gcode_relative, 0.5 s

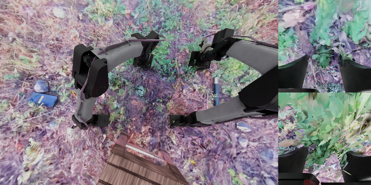R 375 -386 29, 29 -3 -96, -9 -100 0, 73. L 377 -8 19, 28 -6 -96, -24 -97 -1, 72. Camera 75 15 550, 20 -1 -98, 1 -100 1

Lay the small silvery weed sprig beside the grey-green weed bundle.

T1 G91 G1 X0.2 Y1.7 Z0.0 A0.4 B0.0 C0.0 S4.7
T2 G91 G1 X-1.2 Y-0.9 Z-1.8 A-0.5 B0.3 C-0.1 S0.0
